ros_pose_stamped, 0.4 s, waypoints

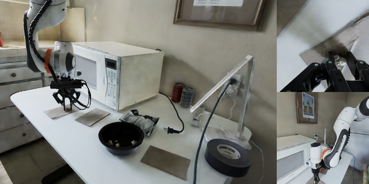R 449 297 18, -1 0 -100, -85 52 0, 28. Camera 60 -517 471, 71 60 -37, 67 -74 8
pose: {position: {x: 0.4489, y: 0.2971, z: 0.0180}, orientation: {x: 0.488, y: -0.873, z: 0.000, w: 0.003}}
gripper: {position: 0.0281}

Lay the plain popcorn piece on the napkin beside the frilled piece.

pose: {position: {x: 0.4464, y: 0.2730, z: 0.0826}, orientation: {x: 0.468, y: -0.884, z: 0.001, w: 0.004}}
gripper: {position: 0.0275}
